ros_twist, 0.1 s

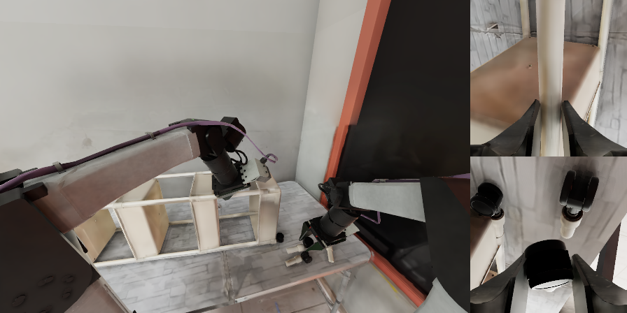R 290 -187 83, 23 21 -95, -88 -36 -30, 31. L 308 73 262, 43 -26 -86, -90 -18 -40, 15. Camera -83 10 557, 92 8 -39, 7 -100 -3

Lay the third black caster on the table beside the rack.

right_twist: {linear: {x: -0.096, y: 0.228, z: -0.101}, angular: {x: -0.01, y: -0.05, z: -0.34}}
right_gripper: {position: 0.000}
left_twist: {linear: {x: 0.000, y: 0.000, z: 0.000}, angular: {x: 0.00, y: 0.00, z: 0.00}}
left_gripper: {position: 0.000}
